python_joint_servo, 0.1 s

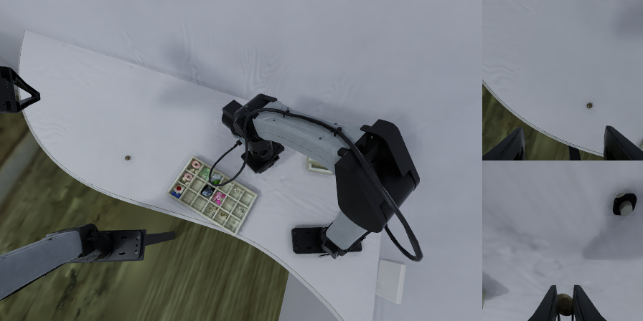R joints 42 111 75 -72 6 6, 215 -140 47, -16 -28 -95, 61 -78 13, 12. L joints 12 77 98 -84 5 11, 274 352 308, 45 0 -89, -1 -100 0, 54. Camera 43 -16 668, 29 -8 -95, -2 -100 7
right.servo_j([0.728, 1.934, 1.305, -1.252, 0.100, 0.099])
right.gripper.move(0.012)
left.servo_j([0.204, 1.341, 1.702, -1.469, 0.092, 0.193])
left.gripper.move(0.054)

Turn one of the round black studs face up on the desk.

right.servo_j([0.694, 2.055, 1.375, -1.377, 0.020, 0.022])
right.gripper.move(0.009)
